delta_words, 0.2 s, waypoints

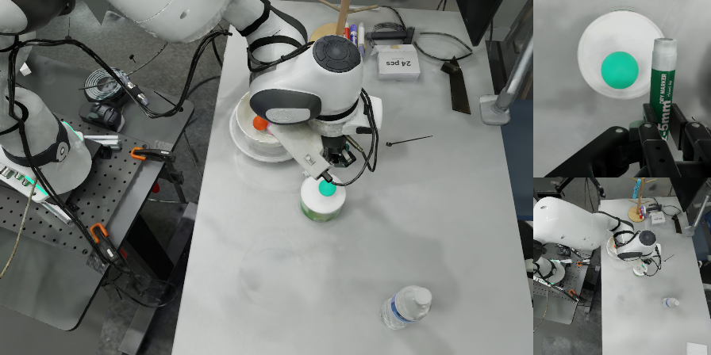R 130 828 470, 8 99 6, -61 1 79, 17. Camera 985, 0 89 45, 100 0 0

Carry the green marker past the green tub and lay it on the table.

R left 41 up 5 near 69 tipaway 1 cw 6 tipright 1 close 17
